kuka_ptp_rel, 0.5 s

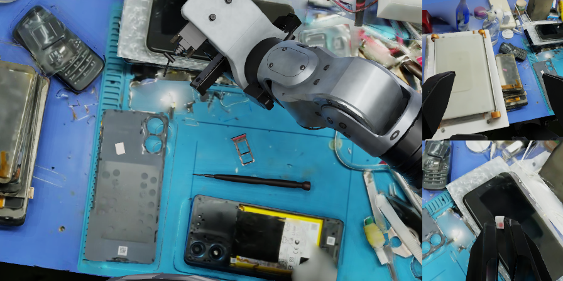R joints -68 -40 46 -4 73 56 -8, 324 -6 88, 42 51 -75, 75 -67 -4, 7. L joints 61 56 110 -32 -83 63 -47, 150 288 272, 77 -27 -58, -32 -95 2, 82. Camera 147 -5 860, 9 -1 -100, 2 -100 1

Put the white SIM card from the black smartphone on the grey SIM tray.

R: PTP_REL {A1 2.94, A2 -3.48, A3 4.52, A4 4.26, A5 -14.90, A6 -17.75, A7 20.14}
R: GRIP(3.2)
